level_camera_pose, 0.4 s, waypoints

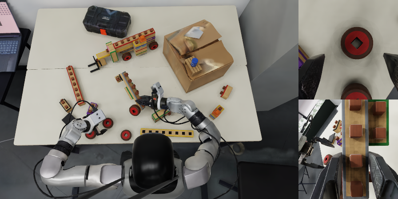R -56 918 310, -93 26 24, 36 68 64, 31. L -238 981 213, 42 86 29, 54 2 -84, 75. Camera 1034, -1 95 32, 100 1 0
R486729327407526524536568564031 L441745303542586529554502416075

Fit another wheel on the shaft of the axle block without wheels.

R486729328407526524535568564000 L441746303541586529556501417076
